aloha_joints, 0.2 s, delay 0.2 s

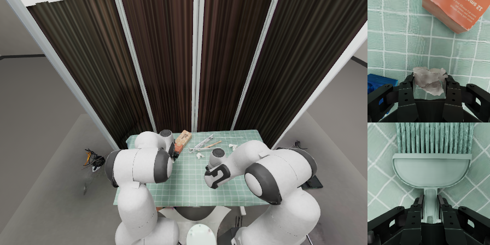R joints 17 10 6 -155 -5 165 28, 365 -89 34, -1 0 -100, -71 -70 1, 19. L joints 1 14 -4 -140 2 154 -55, 485 218 68, 0 0 -100, 9 -100 0, 39. Camera -71 78 1086, 68 3 -73, 2 -100 -3
[0.012, 0.236, -0.075, -2.451, 0.034, 2.693, -0.961, 0.46, 0.294, 0.181, 0.102, -2.710, -0.081, 2.881, 0.486, 0.23]

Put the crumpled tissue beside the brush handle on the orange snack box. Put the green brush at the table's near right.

[0.036, 0.367, -0.147, -2.117, 0.083, 2.476, -0.542, 0.46, 0.135, 0.018, 0.044, -2.874, -0.008, 2.885, 0.199, 0.01]
